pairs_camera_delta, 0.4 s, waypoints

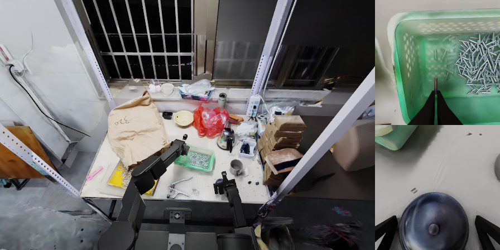R 231 393 1272, -14 2 99, 97 -18 14, 98. L -34 195 1342, 10 43 90, 94 24 -23, 2. Camera 1225, -2 -67 -74

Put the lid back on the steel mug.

R: position x=-1 y=+1 z=+0 grip=-6 | L: position x=+4 y=+22 z=+31 rotation rx=-0.4 ry=+0.1 rz=-0.1 grip=-2
